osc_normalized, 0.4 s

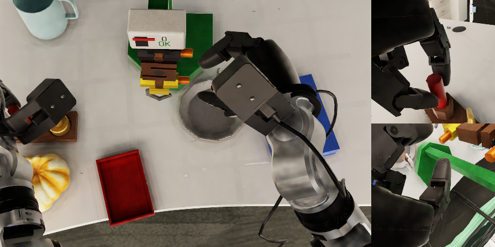R 324 -20 218, 26 78 -57, 96 -21 15, 32, tips 2 62 131, 1 104 127, -44 44 62. L 382 277 74, 11 -6 -99, -96 -27 -8, 17, tips 17 -70 128, 17 -90 131, -33 -36 59. Camera 65 55 777, 34 -6 -94, -18 -98 0

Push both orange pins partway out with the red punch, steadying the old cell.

[0.000, 0.000, 0.000, 0.000, 0.000, 0.000, 0.39, 0.000, 0.000, 0.000, 0.000, 0.000, 0.000, 0.000, 0.000, 0.000, -0.001, 0.003, 0.016, 0.007, 0.001, 0.007, 0.20, -0.008, 0.047, 0.014, -0.008, -0.040, 0.012, 0.000, 0.000, 0.000]
